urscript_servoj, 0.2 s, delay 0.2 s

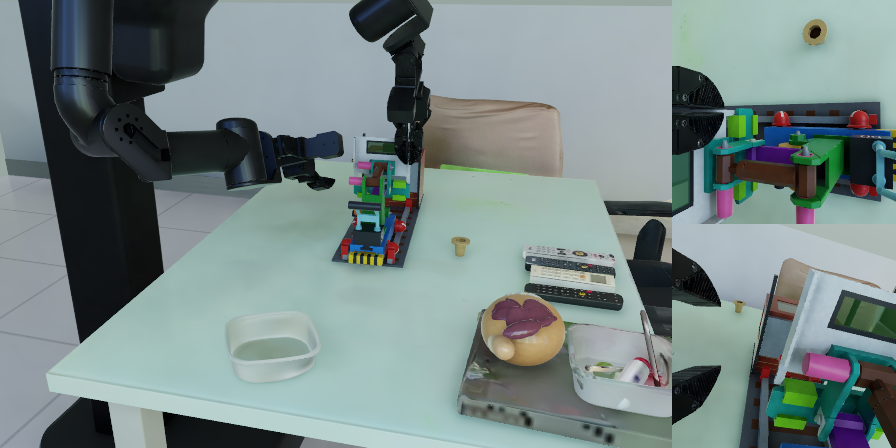R joints -8 -19 61 -98 -81 19 -9, 236 221 139, 22 89 -39, 23 -44 -87, 57. L joints -99 15 -122 -94 52 76 -36, 432 174 191, -3 34 -94, -100 -5 1, 3. Camera 648 -1114 556, -26 89 -37, 96 28 0
servoj([-0.1480, -0.3381, 1.0730, -1.7130, -1.4122, 0.3266, -0.1612]) # right
rq_move(117) # right
servoj([-1.7249, 0.2671, -2.1289, -1.6463, 0.9006, 1.3250, -0.6293]) # left
rq_move(248) # left

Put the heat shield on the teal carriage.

rq_move(116) # right
servoj([-1.7267, 0.2536, -2.1347, -1.6328, 0.9106, 1.3169, -0.6256]) # left
rq_move(255) # left
